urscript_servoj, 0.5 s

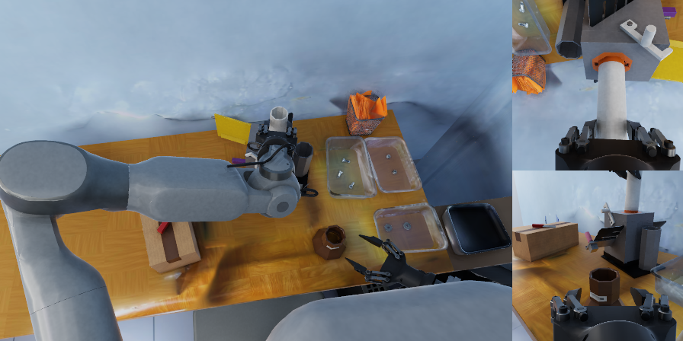R joints 54 -48 -124 112 37 19 -43, 285 -250 93, 66 70 -29, 73 -69 0, 75. L joints 137 75 -94 -107 54 11 64, 580 -83 273, 82 -21 -53, 24 97 -1, 44. Camera 103 34 990, 44 -6 -90, -13 -99 0
servoj([0.9416, -0.8407, -2.1599, 1.9576, 0.6405, 0.3288, -0.7449]) # right
rq_move(41) # right
servoj([2.3935, 1.3126, -1.6487, -1.8646, 0.9445, 0.1995, 1.1195]) # left
rq_move(130) # left

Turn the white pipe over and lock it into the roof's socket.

rq_move(39) # right
servoj([2.4041, 1.3117, -1.6499, -1.8615, 0.9543, 0.2002, 1.1203]) # left
rq_move(255) # left
